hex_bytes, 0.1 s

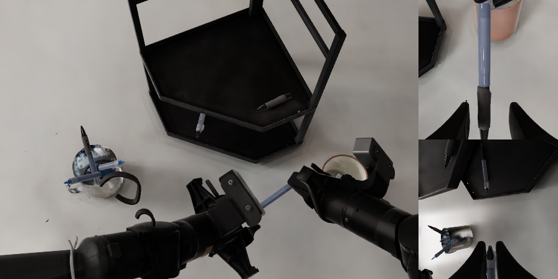R 140 798 257, -57 60 56, 60 77 -21, 10. L 58 838 207, 56 75 35, 51 2 -86, 36. Camera 980, 0 92 38, 100 0 0

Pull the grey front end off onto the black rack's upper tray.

800800800800800800FFF8048017FD800800800A3D
